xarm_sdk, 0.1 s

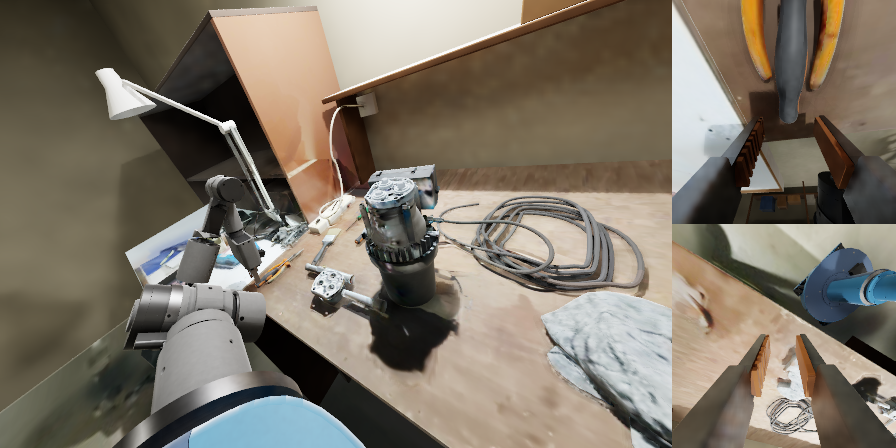R 369 -270 242, 0 0 -100, -73 68 0, 20. L 163 679 42, -20 -2 -98, 13 -99 0, 37. Base. Head 57 42. Camera 206 37 441, 35 79 -50, 77 -55 -32
right.set_servo_cartesian([369.3, -269.8, 242.2, -179.9, 0.2, -133.2])
right.set_gripper_position(249)
left.set_servo_cartesian([163.1, 678.9, 42.2, -179.8, 11.4, 7.3])
left.set_gripper_position(467)
base.move(0.0, 0.0, 0.0)
head.move(56.7, 41.7)

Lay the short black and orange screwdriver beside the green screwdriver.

right.set_servo_cartesian([369.5, -269.6, 242.2, -179.9, 0.2, -133.2])
right.set_gripper_position(244)
left.set_servo_cartesian([163.1, 678.4, 30.3, -179.8, 11.6, 7.4])
left.set_gripper_position(469)
